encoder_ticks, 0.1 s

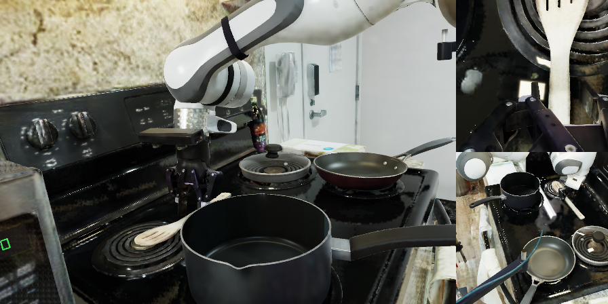R joints 12 51 -9 -65 24 113 81, 752 144 74, -6 27 -96, 99 10 -3, 47. Camera 301 557 364, 61 -75 -26, -79 -61 -9
2189,2626,1942,1312,2321,3335,2971,47

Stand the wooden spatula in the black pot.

2188,2617,1947,1285,2327,3365,2947,47
